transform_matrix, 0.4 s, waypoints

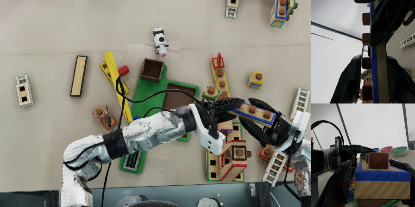R 284 -200 215, 57 78 26, 82 -51 -28, 52. L 292 -182 214, 24 -97 -2, -36 -7 -93, 27. Camera 78 5 928, 31 -1 -95, -2 -100 0
right matrix: 0.086 0.815 0.573 0.284 -0.375 -0.506 0.777 -0.200 0.923 -0.282 0.262 0.215; gripper: 0.052
left matrix: -0.900 -0.361 0.244 0.292 -0.233 -0.075 -0.970 -0.182 0.368 -0.930 -0.017 0.214; gripper: 0.027

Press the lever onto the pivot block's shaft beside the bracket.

right matrix: 0.091 0.813 0.576 0.284 -0.379 -0.506 0.775 -0.199 0.921 -0.288 0.262 0.213; gripper: 0.053
left matrix: -0.900 -0.361 0.245 0.292 -0.234 -0.075 -0.969 -0.183 0.368 -0.930 -0.017 0.214; gripper: 0.000
